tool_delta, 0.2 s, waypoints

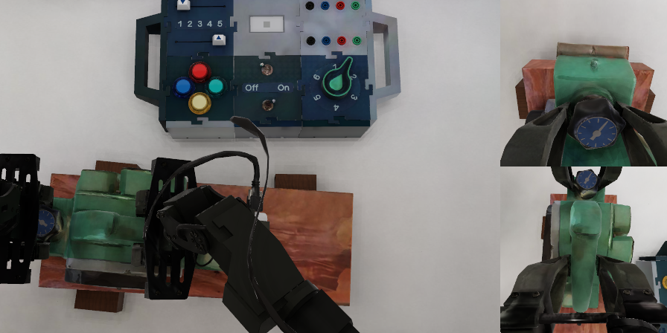R -130 714 48, -49 87 3, 4 -1 100, 31. L -268 763 59, 1 100 0, 5 0 100, 39. Camera 907, 0 98 17, 100 0 0

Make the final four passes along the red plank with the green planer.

R480508466495504500469 L458503488496498500461
